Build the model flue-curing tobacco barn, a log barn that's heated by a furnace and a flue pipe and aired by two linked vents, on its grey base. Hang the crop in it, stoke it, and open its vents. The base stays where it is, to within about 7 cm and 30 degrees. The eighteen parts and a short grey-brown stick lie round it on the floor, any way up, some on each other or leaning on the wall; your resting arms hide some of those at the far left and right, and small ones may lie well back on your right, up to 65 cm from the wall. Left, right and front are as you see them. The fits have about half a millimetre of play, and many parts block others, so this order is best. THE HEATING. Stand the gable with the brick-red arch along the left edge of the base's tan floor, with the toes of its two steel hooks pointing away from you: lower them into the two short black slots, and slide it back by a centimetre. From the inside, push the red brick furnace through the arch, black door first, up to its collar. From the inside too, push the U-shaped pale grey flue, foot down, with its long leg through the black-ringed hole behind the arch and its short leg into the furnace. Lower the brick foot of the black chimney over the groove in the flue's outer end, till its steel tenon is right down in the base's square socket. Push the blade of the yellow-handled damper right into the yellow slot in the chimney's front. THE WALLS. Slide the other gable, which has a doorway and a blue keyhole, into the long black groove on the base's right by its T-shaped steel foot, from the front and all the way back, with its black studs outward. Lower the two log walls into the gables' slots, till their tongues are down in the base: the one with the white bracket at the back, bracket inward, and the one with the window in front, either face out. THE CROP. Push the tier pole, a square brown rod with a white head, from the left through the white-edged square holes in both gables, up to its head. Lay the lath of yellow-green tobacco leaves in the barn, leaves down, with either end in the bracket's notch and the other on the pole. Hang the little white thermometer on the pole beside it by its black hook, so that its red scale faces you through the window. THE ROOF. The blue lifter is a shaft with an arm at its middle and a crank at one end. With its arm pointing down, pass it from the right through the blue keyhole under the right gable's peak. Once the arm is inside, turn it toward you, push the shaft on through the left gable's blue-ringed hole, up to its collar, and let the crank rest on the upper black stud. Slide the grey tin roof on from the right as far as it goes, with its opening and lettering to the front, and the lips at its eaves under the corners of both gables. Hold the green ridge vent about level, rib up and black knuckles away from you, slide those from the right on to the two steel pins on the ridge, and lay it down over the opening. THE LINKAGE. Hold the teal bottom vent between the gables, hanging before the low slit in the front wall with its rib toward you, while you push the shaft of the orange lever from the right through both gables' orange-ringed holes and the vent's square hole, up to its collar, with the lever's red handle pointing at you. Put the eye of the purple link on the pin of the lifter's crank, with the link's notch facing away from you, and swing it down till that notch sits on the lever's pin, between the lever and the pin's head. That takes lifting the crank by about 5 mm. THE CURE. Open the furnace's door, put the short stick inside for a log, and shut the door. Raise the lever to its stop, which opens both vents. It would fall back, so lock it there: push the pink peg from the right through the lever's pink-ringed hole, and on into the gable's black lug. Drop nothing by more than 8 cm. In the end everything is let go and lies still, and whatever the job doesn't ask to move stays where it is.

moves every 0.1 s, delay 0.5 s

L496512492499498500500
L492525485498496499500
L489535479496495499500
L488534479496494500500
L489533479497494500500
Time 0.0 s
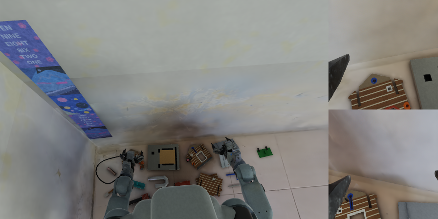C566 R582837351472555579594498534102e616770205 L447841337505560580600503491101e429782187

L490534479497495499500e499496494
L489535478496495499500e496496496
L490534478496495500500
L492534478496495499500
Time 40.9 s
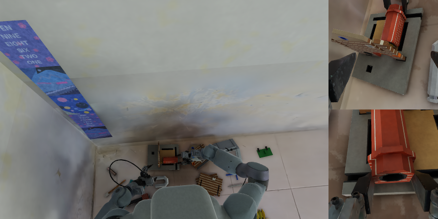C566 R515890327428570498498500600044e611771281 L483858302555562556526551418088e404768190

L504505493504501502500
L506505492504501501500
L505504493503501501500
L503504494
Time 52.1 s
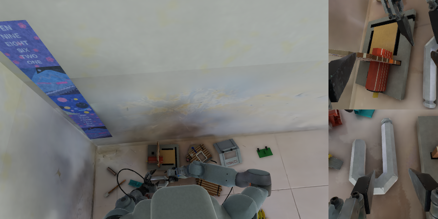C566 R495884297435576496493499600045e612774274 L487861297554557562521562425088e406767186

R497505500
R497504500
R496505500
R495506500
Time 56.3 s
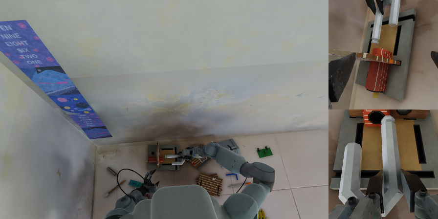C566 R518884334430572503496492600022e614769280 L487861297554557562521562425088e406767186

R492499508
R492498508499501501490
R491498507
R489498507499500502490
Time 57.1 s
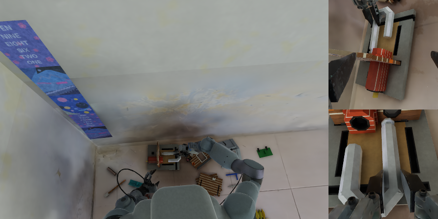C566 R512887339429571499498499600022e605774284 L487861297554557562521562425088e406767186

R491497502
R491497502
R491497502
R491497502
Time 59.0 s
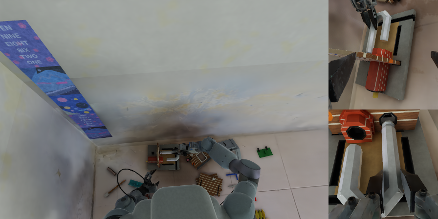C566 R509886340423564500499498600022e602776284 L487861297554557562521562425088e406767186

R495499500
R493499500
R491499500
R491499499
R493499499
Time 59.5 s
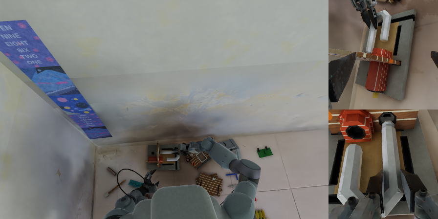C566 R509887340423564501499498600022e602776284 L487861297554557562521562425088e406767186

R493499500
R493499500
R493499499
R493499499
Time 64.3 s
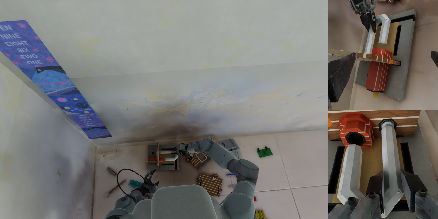C566 R506886340421561500499498600022e599777285 L487861297554557562521562425088e406767186

R494500500
R492500500
R490499500
R491499500
R489499499
R487499499
R485499499
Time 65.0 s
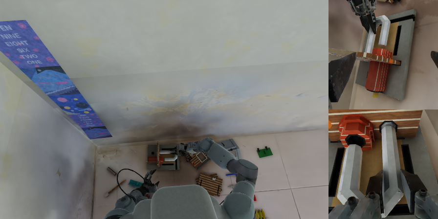C566 R505886340421561500498498600022e599777285 L487861297554557562521562425088e406767186

R484499499
R484499498
R484499497
R494499499
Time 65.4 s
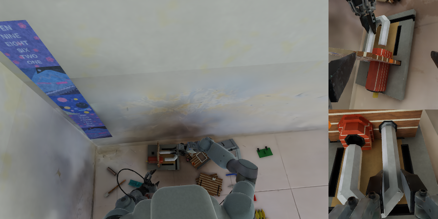C566 R505886341422562500498498600022e598777285 L487861297554557562521562425088e406767186

hold
hold
hold
R502500499
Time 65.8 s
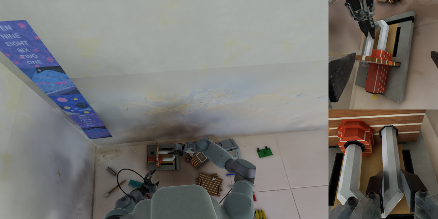C566 R500886340421561500499498600022e597778285 L487861297554557562521562425088e406767186

R505500500
R506500500
R504500501
R502500501
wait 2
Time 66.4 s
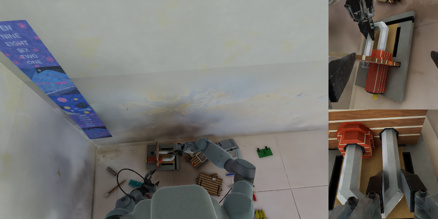C566 R500886340421561500498498600022e597778285 L487861297554557562521562425088e406767186

R502500501
R503500501499500501490
R500499501
R496500501
R494499501
R493499501
R494499501
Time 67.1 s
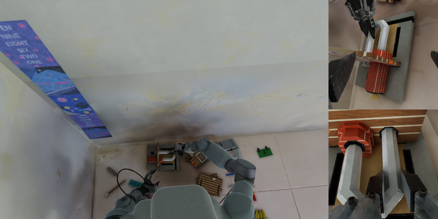C566 R502886340421561499498498600022e597778285 L487861297554557562521562425088e406767186

R494499501
R496499501
R498499502
R499499502
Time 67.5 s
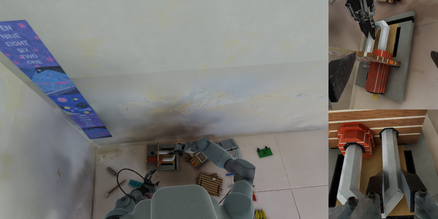C566 R501886340421561499498499600022e596778286 L487861297554557562521562425088e406767186

hold
hold
hold
hold
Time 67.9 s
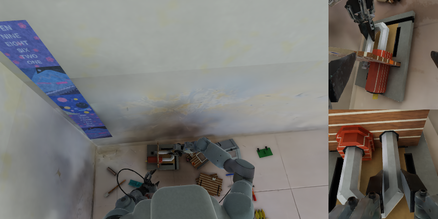C566 R499886340421561499498499600022e595778286 L487861297554557562521562425088e406767186

hold
R498500500
R496500500
R495500500
R496500500
R498500500
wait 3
R499500500499499500515
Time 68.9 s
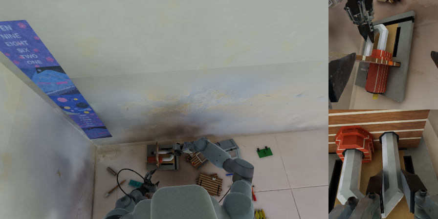C566 R498886340421561499498499600022e595778286 L487861297554557562521562425088e406767186

R499500500499499500515
R500500500500500500513
R503502498
R502502497
R500501498
hold
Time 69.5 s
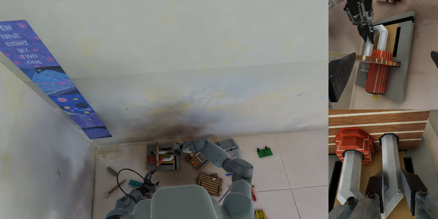C566 R497886341420560499498499600032e594778286 L487861297554557562521562425088e406767186

hold
hold
hold
hold
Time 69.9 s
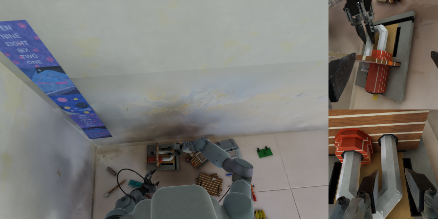C566 R497886341420561499498499600036e595778286 L487861297554557562521562425088e406767186

hold
R509493500 L489498506499494495460
R517487500 L479495511497487490460
R523484503 L472497512496484490467
R520482503 L473497511496483490485
R510488503 L473496511497483490495
R502494503 L474496511497484490500
R498497503 L473497510496484490500
R499498503 L473496511496484489500
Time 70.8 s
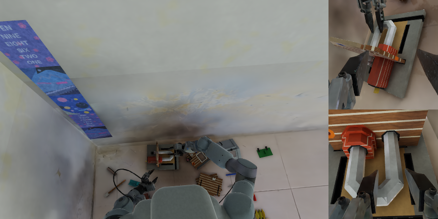C566 R503883340421561498497499600036e599776285 L481858301551553568539556427050e408767184

R500498503 L472497510496484489500
R500498504 L472498509496484490500
R500498503 L472500506496484491500
R500499502 L472500505496484490500
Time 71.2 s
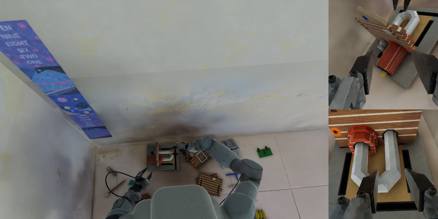C566 R506880340421561498497499600036e603774284 L470856306542549576564544437045e412767180

L470501503496483490500
L470502501496483491500
L470504498495483491500
L469505497495483491500
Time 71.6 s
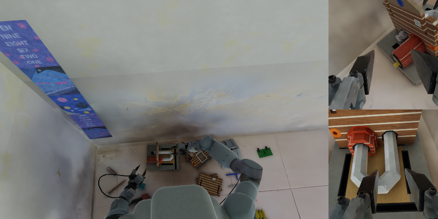C566 R506880340421561499498499600036e603774284 L459855311531548582583529452045e417767176

L467507496496483491500
L467508494495483491500
L466510492494483492500
L466509493495483492500
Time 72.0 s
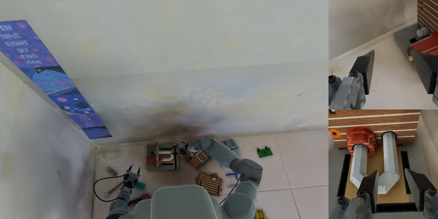C566 R506880340421561499498499600036e603774284 L447856311517550585595513473045e424768173

L468509492495483491500
L468509491495483491500
L471509490495483491500e505501499
L473509489495483492500e501501500
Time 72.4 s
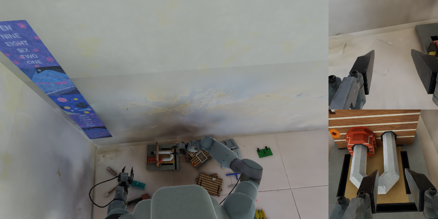C566 R506880340421561499498499600036e603774284 L434859309503555583600498497045e431769170

L477509487495484492500
L479510485494484491500
L481511483494484491500e504501500
L482510483495484491500e499500500
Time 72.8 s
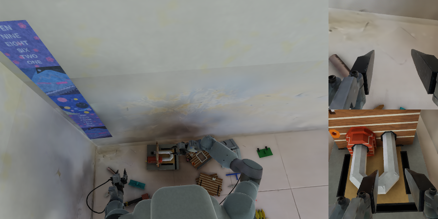C566 R506880340420561499498499600036e603774284 L422864305491562578596485524045e437770169

L486512479494485491500
L487513476493485491500
L488513476493484490500e501500499
L487511477493484490500e495499500
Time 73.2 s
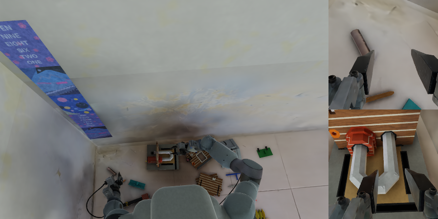C566 R506880340421561499498499600036e603774284 L413869299482571568584476548045e440770169

L490511478493486491500
L492511477493485491500
L495509479494484490500e496500501
L496508479494485489500e487498500
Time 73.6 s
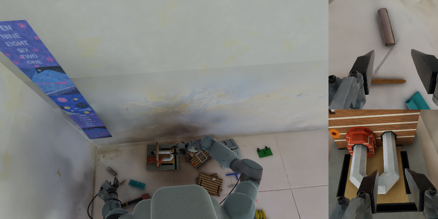C566 R506880340421561499498499600036e603774284 L408875289479580556566470568045e443771169

L500507478493487490500
L504507477492486489500
L507504481493486488500e492499501
L507502484494486489500e484496500
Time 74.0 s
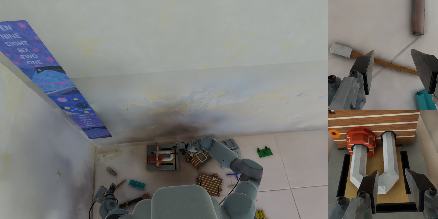C566 R506880340421561499498499600036e603774284 L405880279481588543544469584045e444772169

L510502481493488489500
L516502479493487488500
L514500482494486488500e494498499
L516500484494486488500e487495499
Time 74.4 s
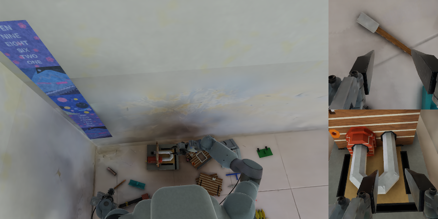C566 R506880340421561499498499600036e603774284 L408883270490595529520473594045e443772170

L506501487495494494500
L508501488496494494500
L511501487496492492500
L509501488496492492500e488494498
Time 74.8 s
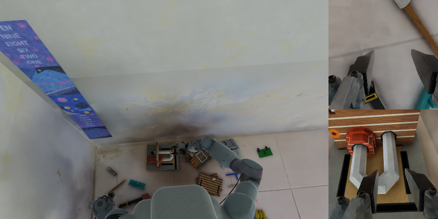C566 R506880340420561499498499600036e603774284 L415884262503598519496481598045e441772170

L503501493498495496500e482492498
L502501491497497498500
L508502491497496495500
L506501493498496496500
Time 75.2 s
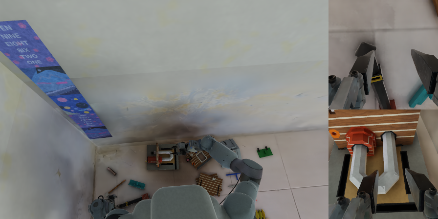C566 R506880340420561499498499600036e603774284 L419884256513598513483489598045e438771170

L503501494498496497500e491495499
L505500494498496496500e488495499
L504501492497497497500
L505502492497497497500
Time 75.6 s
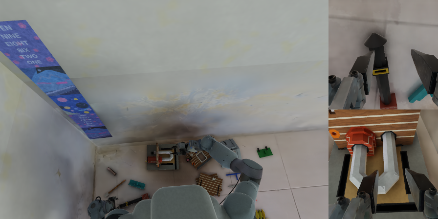C566 R506880340420561499498499600036e603774284 L422884254519598511476494597045e435769170

L502501496
Le496498500
hold
hold
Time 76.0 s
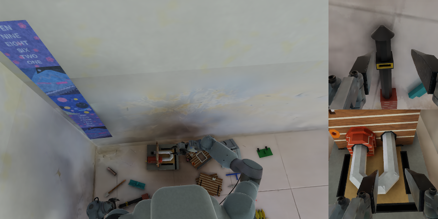C566 R506880340420561499498499600036e603774284 L423884252522597509470498595045e433768169

L501501498
hold
hold
hold
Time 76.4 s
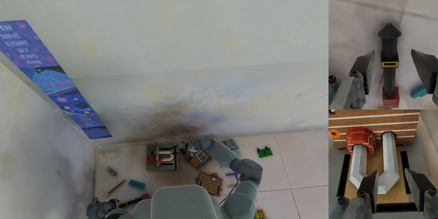C566 R506880340420561499498499600036e603774284 L424884251524597509469499595045e433768169

hold
hold
L503508500
L506514500
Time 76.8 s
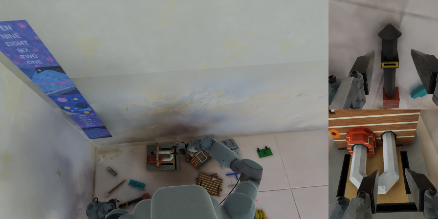C566 R506880340420561499498499600036e603774284 L424884251524597508469500595045e432768169

L506513501
L504511502
L503510503e494501504
L503509502e493500503
L501505502
L502504502
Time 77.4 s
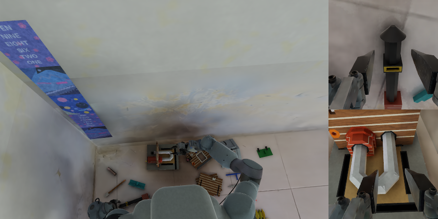C566 R506880340420561499498499600036e603774284 L426888250524597508468500595045e432769170

L502506503
L502507503
L502507503
L501504503501500500460e495500502
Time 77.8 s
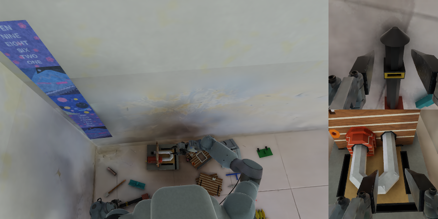C566 R506880340420561499498499600036e603774284 L427891250524597508469500595045e431770171

L501502502501500500460e495499501
L500500500500500500467
L500500499499500500480
L500500499499500500480
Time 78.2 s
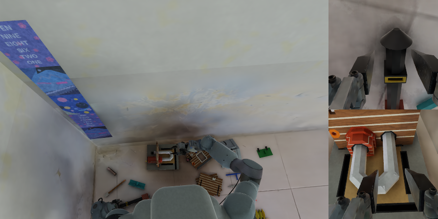C566 R506880340420561499498499600036e603774284 L427894251524597508468500595045e431771172

L500500499500500500480
hold
hold
hold
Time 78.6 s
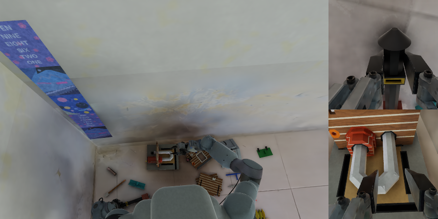C566 R506880340420561499498499600036e603774284 L427894251524597509468499595022e430771173

hold
R496490497506497496500 L500487500
R492480494512494491500 L500473500
R485471489514491491500 L502463514504504504490
R481470487513490492500 L504460526507509509490
R484472487513490491500 L510466534509512511490
R485472488514490491500 L513474535509513511490
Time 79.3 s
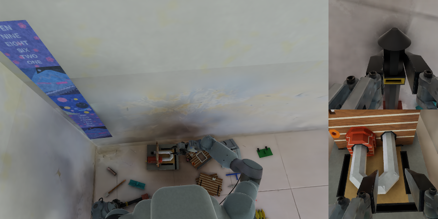C566 R507879341423564500497496600036e605773284 L427893250524597508468500595022e430769171

R484471488513491492500 L514477535509513511490
R484472488513491491500 L514477536510513511490
R485473488514491491500 L515477537510513511490
R485472488513490491500 L514477537510512511490
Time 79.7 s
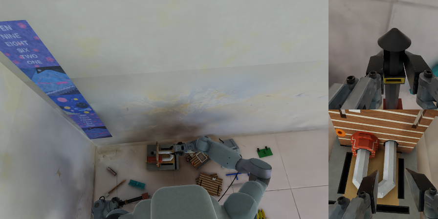C566 R503870338433574506483478596036e613767285 L428879257514598513478490597022e430766168

R486473487513490491500 L514477538510512511490
R485473489513491491500e493497510 L514477537510513511490
R485474486512491491500e490499511 L515477537510513511490
R485474487513491491500 L514478536509513511490
